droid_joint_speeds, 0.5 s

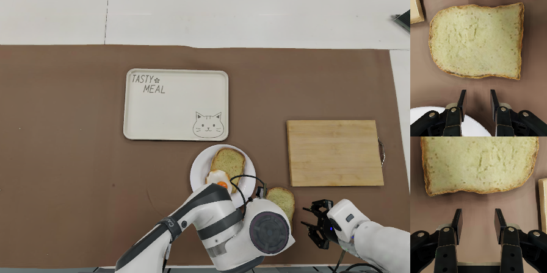R joints 12 -31 -9 -170 9 144 -80, 319 -344 47, 4 17 -98, 98 -19 1, 41. L joints -37 29 -28 -104 7 139 40, 348 -184 40, -5 -20 -98, -98 19 1, 36. Camera 471 3 757, 15 -2 -99, 1 -100 2

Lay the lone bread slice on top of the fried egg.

[0.04, 0.10, -0.01, -0.01, 0.04, 0.11, -0.03, 0.54, 0.00, 0.03, 0.01, -0.02, 0.02, 0.05, 0.00, 0.59]
